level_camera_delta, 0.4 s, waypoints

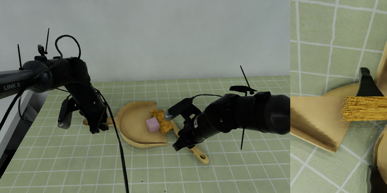R 110 462 246, -18 95 25, 81 0 59, 22. L -149 438 291, 15 99 1, -17 2 99, 27. Camera 484, -2 73 68, 100 3 0

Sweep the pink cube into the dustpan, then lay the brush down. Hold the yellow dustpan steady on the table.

R483495514500478501478 L501500500500500500473
